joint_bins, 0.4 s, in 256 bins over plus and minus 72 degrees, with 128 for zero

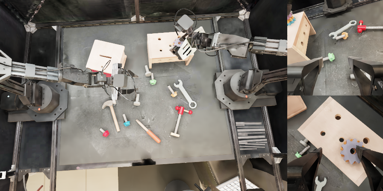R joints -22 -23 41 -23 37 38, 176 -162 181, 42 46 -78, 71 -70 -3, 60. L joints 3 -4 47 3 -12 14, 31 24 136, 4 -85 -52, -97 9 -22, 45. Camera -216 2 931, 23 -1 -97, -6 -100 0

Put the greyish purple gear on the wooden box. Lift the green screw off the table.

117 121 138 140 118 102 255 132 146 91 115 183 191 189
